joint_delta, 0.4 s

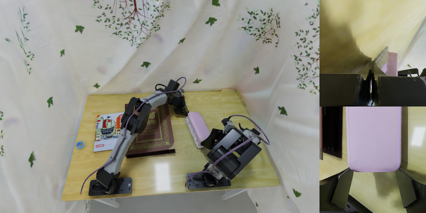R joints -54 79 30 -50 -53 -54, 169 -264 49, 60 53 -60, 13 -80 -58, 80. L joints -36 149 116 -28 41 -44, 374 -197 11, -8 -75 -66, -2 -66 75, 0. Camera -169 -17 908, 56 -1 -83, -6 -100 -3

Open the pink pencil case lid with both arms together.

R487547523452446449499
